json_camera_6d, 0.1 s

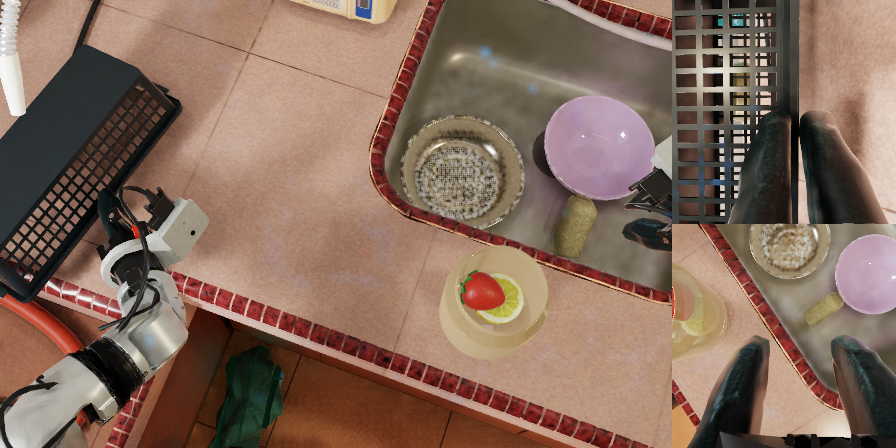R 306 -6 791, -29 -9 95, 82 -54 20, 32. L -256 -23 937, -44 -68 59, 31 50 81, 4. Camera 922, 0 -32 -95
{"right": {"position": [0.306, -0.006, 0.791], "rotation": [-0.500, -0.833, -0.235, 0.815, -0.545, 0.197], "gripper": 0.032}, "left": {"position": [-0.256, -0.023, 0.937], "rotation": [0.843, -0.538, 0.005, 0.315, 0.501, 0.806], "gripper": 0.004}}

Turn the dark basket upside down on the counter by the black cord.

{"right": {"position": [0.306, -0.006, 0.791], "rotation": [-0.501, -0.833, -0.234, 0.815, -0.545, 0.197], "gripper": 0.032}, "left": {"position": [-0.263, -0.030, 0.932], "rotation": [0.837, -0.548, 0.002, 0.303, 0.466, 0.831], "gripper": 0.000}}
